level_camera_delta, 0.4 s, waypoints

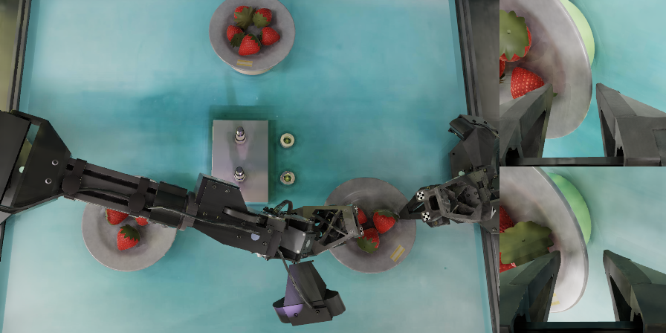R 279 724 87, -54 84 -11, 83 55 13, 31. L 130 714 59, 49 86 9, -85 50 -18, 30. Camera 793, 1 97 22, 100 -1 0

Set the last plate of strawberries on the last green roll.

R510456496503496500501 L486467498501500501501
